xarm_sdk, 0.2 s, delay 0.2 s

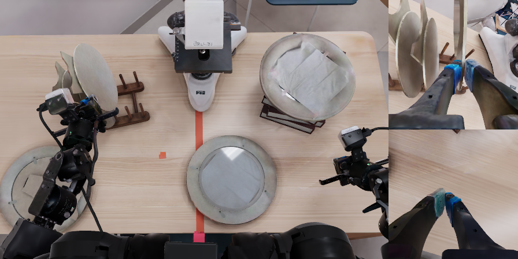R 236 -334 118, 46 14 -88, 30 -95 0, 0. L 366 240 220, 89 1 -45, 19 -91 36, 3. Camera 7 3 998, 34 1 -94, -2 -100 -1
right.set_servo_cartesian([235.8, -334.2, 117.7, 179.9, -28.5, 17.7])
right.set_gripper_position(0)
left.set_servo_cartesian([366.1, 239.9, 219.8, 141.8, -54.7, 44.4])
left.set_gripper_position(30)

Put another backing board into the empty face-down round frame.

right.set_servo_cartesian([234.9, -334.0, 116.8, 180.2, -28.4, 17.5])
left.set_servo_cartesian([366.8, 242.4, 229.1, 141.2, -55.9, 45.3])
left.set_gripper_position(0)
